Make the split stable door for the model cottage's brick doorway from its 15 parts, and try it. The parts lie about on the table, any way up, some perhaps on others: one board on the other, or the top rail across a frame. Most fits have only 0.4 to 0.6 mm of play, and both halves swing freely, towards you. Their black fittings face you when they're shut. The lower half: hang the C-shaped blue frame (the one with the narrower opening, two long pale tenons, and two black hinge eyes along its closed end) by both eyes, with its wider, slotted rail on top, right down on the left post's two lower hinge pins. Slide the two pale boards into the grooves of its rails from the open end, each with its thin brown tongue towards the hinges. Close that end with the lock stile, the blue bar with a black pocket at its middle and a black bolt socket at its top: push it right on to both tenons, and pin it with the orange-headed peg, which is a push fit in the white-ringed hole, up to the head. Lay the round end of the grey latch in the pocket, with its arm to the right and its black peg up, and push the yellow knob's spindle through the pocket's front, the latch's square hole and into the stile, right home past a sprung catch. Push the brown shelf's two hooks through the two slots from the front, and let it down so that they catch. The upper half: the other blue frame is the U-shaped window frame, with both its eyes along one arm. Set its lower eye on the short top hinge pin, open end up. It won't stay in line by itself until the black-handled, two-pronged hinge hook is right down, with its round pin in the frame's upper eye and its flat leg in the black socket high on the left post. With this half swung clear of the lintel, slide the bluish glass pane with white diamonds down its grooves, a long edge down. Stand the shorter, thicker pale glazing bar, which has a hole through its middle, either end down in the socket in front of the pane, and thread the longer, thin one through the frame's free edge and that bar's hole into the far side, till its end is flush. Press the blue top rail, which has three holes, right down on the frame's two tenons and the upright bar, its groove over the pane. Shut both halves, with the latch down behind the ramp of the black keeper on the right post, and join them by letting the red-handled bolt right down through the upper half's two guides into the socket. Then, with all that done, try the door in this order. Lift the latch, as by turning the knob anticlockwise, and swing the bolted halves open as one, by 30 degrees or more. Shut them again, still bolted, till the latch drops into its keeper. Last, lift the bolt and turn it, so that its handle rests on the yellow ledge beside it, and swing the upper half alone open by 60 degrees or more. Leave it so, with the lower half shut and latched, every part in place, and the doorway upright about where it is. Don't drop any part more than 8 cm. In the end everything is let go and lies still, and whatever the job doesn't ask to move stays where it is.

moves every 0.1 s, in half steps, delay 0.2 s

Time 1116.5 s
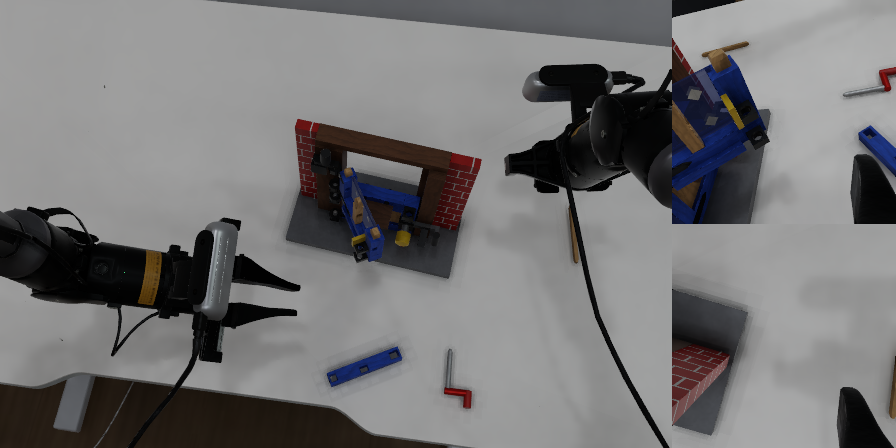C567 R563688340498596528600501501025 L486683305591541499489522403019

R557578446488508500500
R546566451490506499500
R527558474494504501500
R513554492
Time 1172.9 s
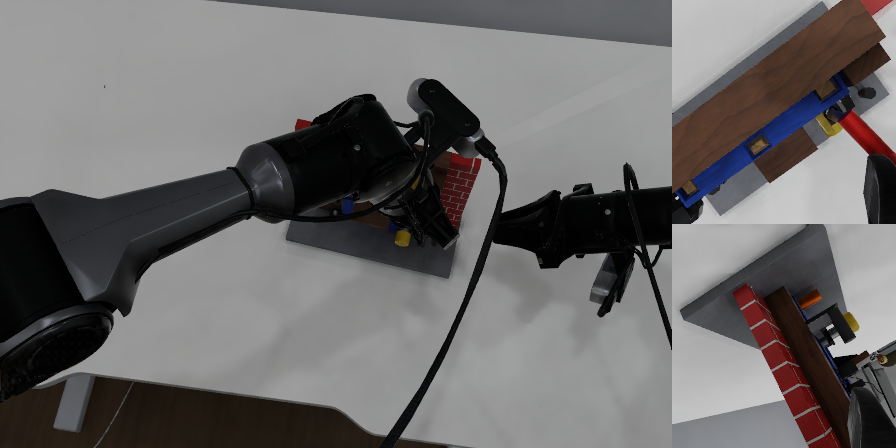C567 R545690326422561516449455427015 L517674330525594525566502425008

L499500504
hold
hold
L498504502
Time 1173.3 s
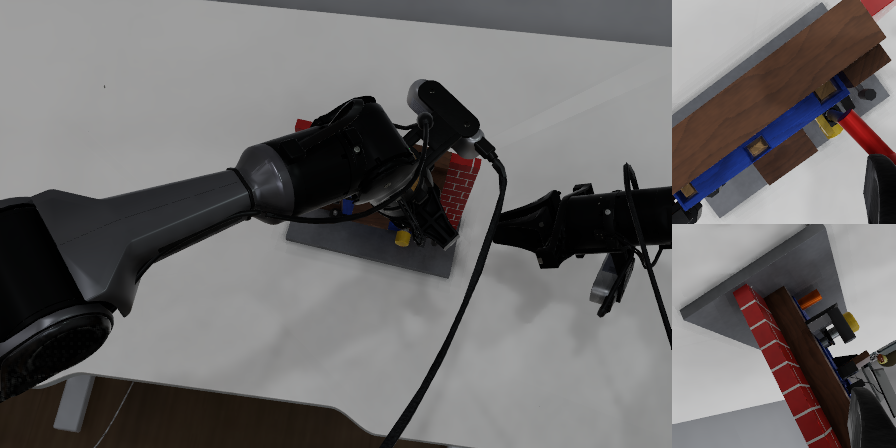C567 R545690326422561516449455427015 L518674330525593525566503425008

L499508504
L499508504
L499504504
L498504502
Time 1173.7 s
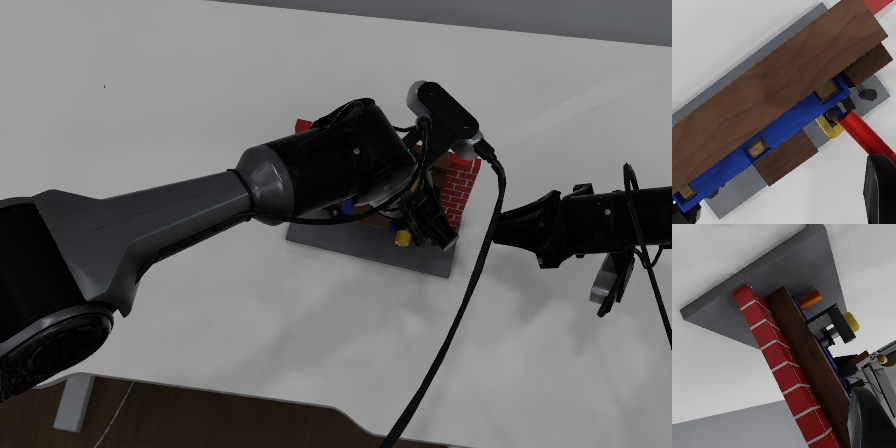C567 R545690326422561516449455427015 L518675330525593525566503425008

L498504502
L498502502
L498502502
L498502502
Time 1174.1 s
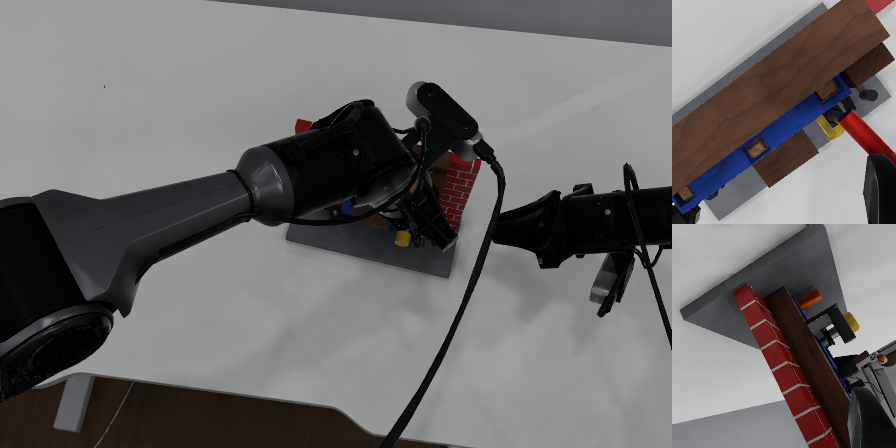C567 R545690326422561516449455427015 L517675330525593526566502425008

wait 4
L498510502
L498520500498498500500
L500526500
L500528500498496500500
L500528500
L498528500498496500500
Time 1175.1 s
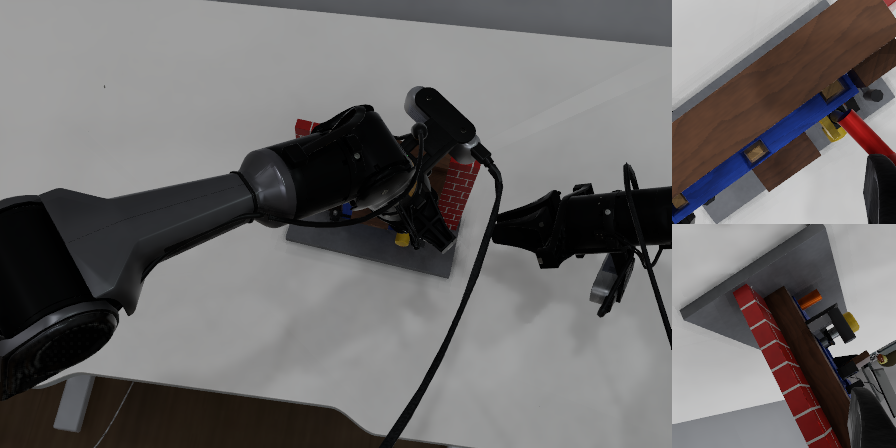C567 R545690326422561516449455427015 L517678330525593525567502425008

L498518500
L498508500
hold
hold
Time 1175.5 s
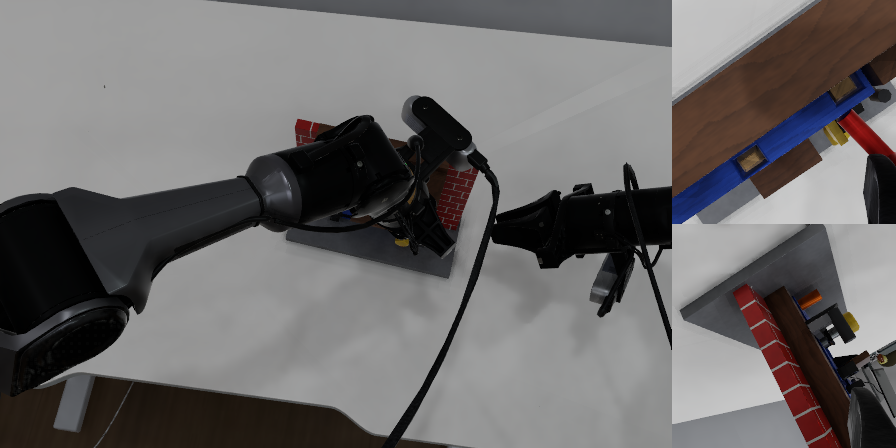C567 R545690326422561516449455427015 L517682330525594525568501427008

hold
L498508500
L498514498
L498520498498502500500
L498522498
L498516498
L498510498
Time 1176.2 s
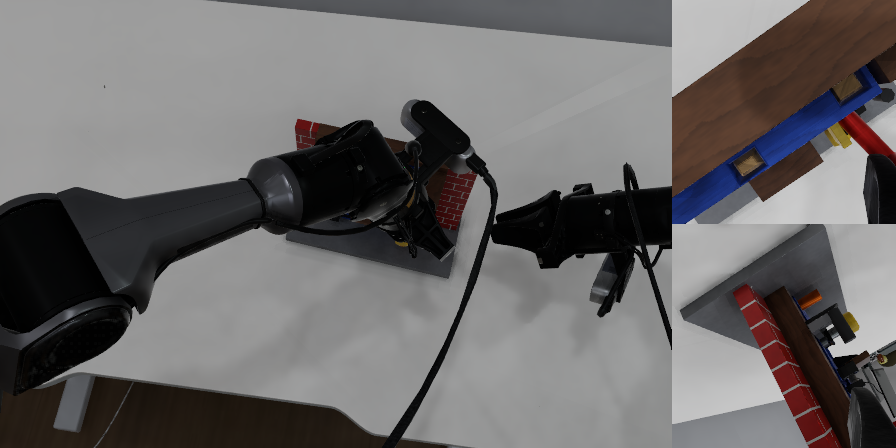C567 R545690326422561516449455427015 L517684330525594525568501427008

L498506498
L497504496
L497504496
L497506496
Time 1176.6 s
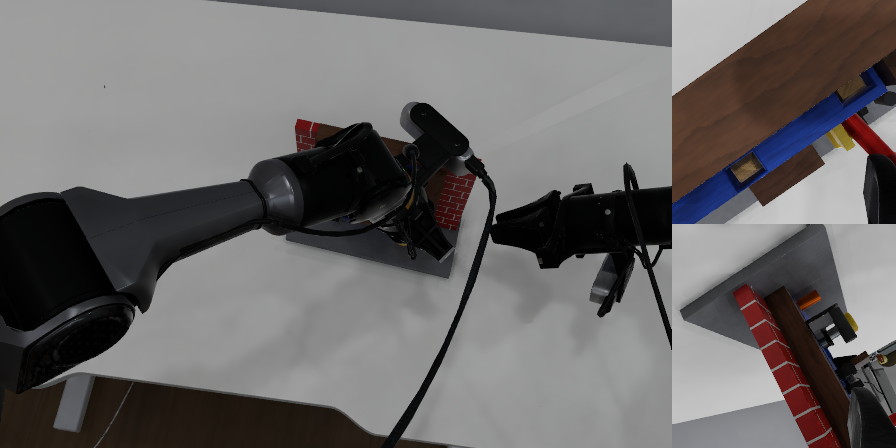C567 R545690326422561516449455427015 L517685330526593525568501427008

L497504496
L497504496
L497504496
L497504496
